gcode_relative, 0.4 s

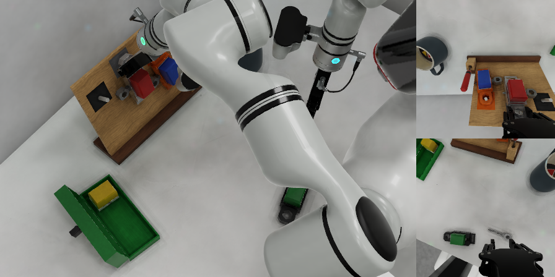R 229 -135 110, -1 13 -99, 39 -91 -12, 35. L 526 56 184, 57 1 -82, -1 100 0, 32. Camera -31 463 1079, 33 -37 -87, -75 -66 0

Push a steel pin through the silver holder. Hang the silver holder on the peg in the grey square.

T1 G91 G1 X-0.6 Y-6.0 Z-16.8 A-1.8 B-1.5 C15.8 S35.6
T2 G91 G1 X6.7 Y2.2 Z-7.7 A0.5 B0.1 C-0.2 S44.7
